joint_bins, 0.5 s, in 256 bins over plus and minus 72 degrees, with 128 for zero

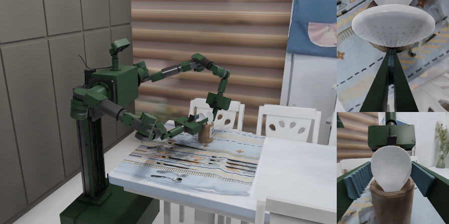R joints -16 80 -19 -99 -54 45 129, 513 88 154, 51 84 16, 86 -52 -2, 62. L joints -20 75 22 -67 -135 78 79, 562 162 129, -18 -30 -94, -85 53 -1, 0. Camera 951 -1674 851, -33 88 -34, 94 35 0

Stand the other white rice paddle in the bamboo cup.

127 128 128 129 126 128 129 147 128 128 128 128 128 128 128 0
